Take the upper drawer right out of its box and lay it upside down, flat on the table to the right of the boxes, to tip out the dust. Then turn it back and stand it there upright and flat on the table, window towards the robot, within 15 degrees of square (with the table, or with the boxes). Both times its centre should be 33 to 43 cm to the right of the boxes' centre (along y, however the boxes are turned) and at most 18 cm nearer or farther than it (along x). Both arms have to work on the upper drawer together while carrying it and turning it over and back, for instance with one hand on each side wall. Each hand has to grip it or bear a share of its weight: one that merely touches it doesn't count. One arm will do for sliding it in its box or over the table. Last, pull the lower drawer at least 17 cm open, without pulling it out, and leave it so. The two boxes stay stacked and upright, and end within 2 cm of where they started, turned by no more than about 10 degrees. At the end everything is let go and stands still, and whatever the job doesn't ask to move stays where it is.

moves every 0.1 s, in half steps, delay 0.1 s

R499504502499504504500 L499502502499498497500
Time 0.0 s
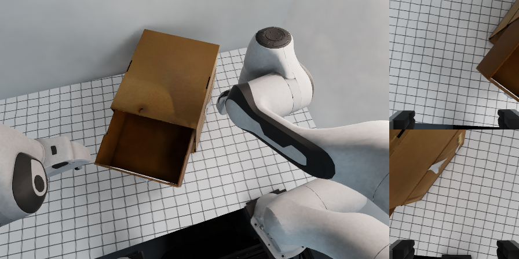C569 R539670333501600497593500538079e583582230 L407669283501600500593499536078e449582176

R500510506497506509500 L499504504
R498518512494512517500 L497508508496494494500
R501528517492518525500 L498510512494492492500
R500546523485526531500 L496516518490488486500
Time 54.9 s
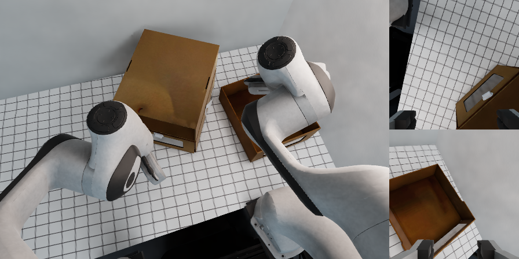C569 R566657338542588522590461482042e573591212 L461670297505600505445498584078e429579186

R452486462485470501500e541518480 L406490479504476508500
R450486462485468501500e542518483 L403490480504476508500
R442486459483462501500 L393490480501474509500
R455488466484470503500 L412494480501478509500
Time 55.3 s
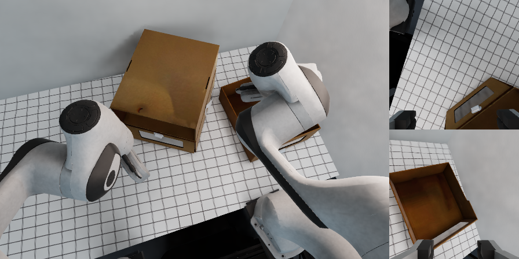C569 R560656334541588524591459496042e578593210 L449669297503600505437498578078e429580182

R453488465484470503500 L409494482502478507500
R453488465484468503500 L406492485500478506500
R446488460483462501500 L394490487499476508500
R455488466485470501500 L412490487499482508500
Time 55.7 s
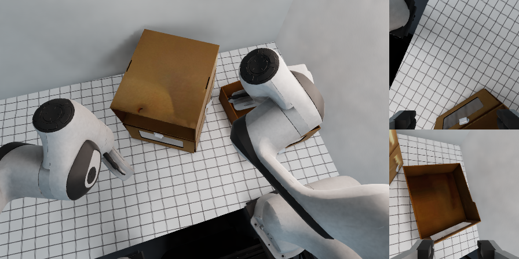C569 R554655331538589525591459509042e583594209 L438668297503600504430499571078e430580181

R451488464485468501500 L410486492497482508500
R449488464485466499500 L406484496497482508500
R443488462484462499500 L394484500496480507500
R453488465485470499500 L411488499496484507500
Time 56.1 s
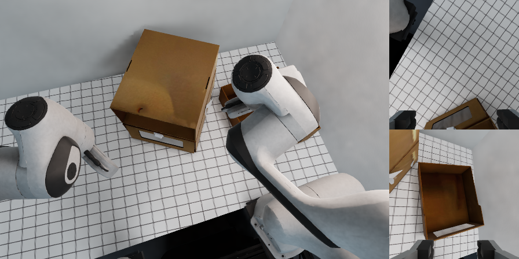C569 R548655328535589527588458523042e587595210 L427666297503600503424500565078e431580180

R444488460484464499500 L415492503494484506500
R433488456484456497500 L417496508491484508500
R419490451482446496500 L434502507491488508500
R410492448483442494500 L449506506493492508500
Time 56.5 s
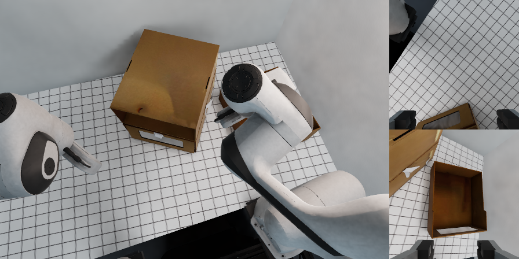C569 R540655325532590530581458540042e592595211 L418664297504600503419501559078e432580181

R408496448483440494500 L465508505493496508500
R409498450483440494500 L474508502495498509500
R407504456484438492500 L477506499495498509500
R406508460486438493500 L477506499495498509500
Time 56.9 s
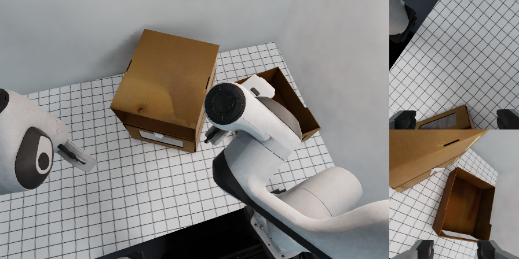C569 R529655318527590535566457562042e597595214 L416664298503600502419502559078e432579183

R405516463486438491500 L480504497496498507500
R404524465484440490500 L485504499496496505500
R403530469485440489500 L493502502
R405534470486440487500
